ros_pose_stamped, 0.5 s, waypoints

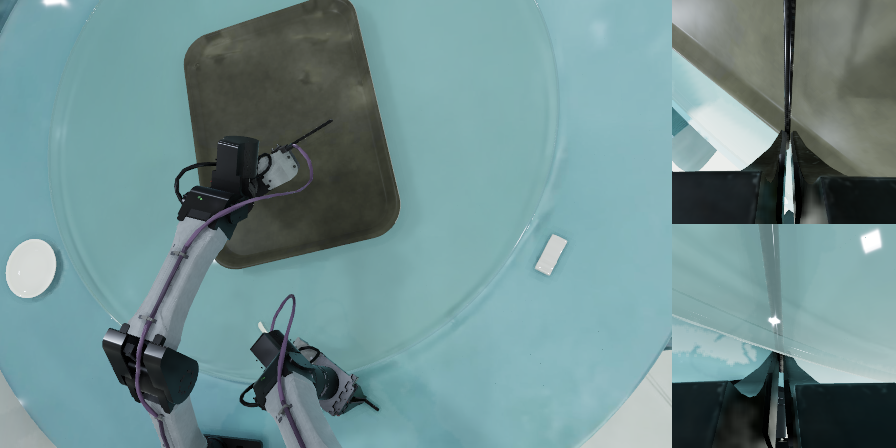R 134 -57 -15, -16 -21 -97, 86 -51 -3, 5. L 542 201 64, 49 29 -82, -71 -41 -57, 3. Camera 304 -209 909, 17 22 -96, 4 -98 -21
right_pose: {position: {x: 0.1340, y: -0.0573, z: -0.0148}, orientation: {x: 0.861, y: 0.491, z: -0.121, w: 0.051}}
right_gripper: {position: 0.0051}
left_pose: {position: {x: 0.5423, y: 0.2014, z: 0.0638}, orientation: {x: -0.827, y: 0.476, z: -0.146, w: 0.260}}
left_gripper: {position: 0.0034}

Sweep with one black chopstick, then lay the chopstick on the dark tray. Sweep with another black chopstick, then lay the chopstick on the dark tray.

right_pose: {position: {x: 0.1396, y: -0.0471, z: -0.0108}, orientation: {x: 0.741, y: 0.660, z: -0.094, w: 0.080}}
right_gripper: {position: 0.0000}
left_pose: {position: {x: 0.5545, y: 0.1978, z: 0.0298}, orientation: {x: -0.809, y: 0.483, z: -0.161, w: 0.294}}
left_gripper: {position: 0.0000}
